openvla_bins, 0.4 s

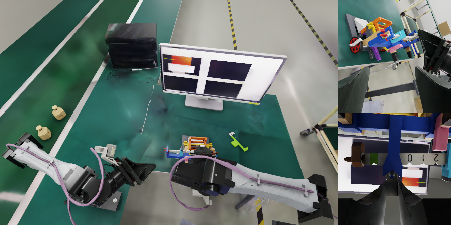R 123 136 697, 10 -16 98, -100 -2 10, 16. L -77 187 668, 66 -53 53, 50 -21 -84, 67. Camera 869, 0 -61 -79

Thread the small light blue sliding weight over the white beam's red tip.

128 128 128 128 128 128 0 128 128 128 128 128 128 194
